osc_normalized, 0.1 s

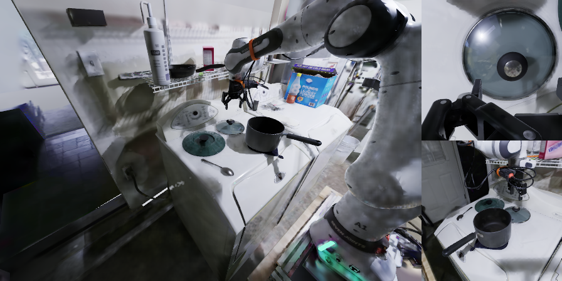R 668 -128 139, 2 -1 -100, 34 94 -1, 86. Camera 79 477 499, 65 -49 -58, -59 -81 1

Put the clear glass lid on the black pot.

[0.010, 0.002, -0.013, 0.000, 0.000, 0.000, -0.95]
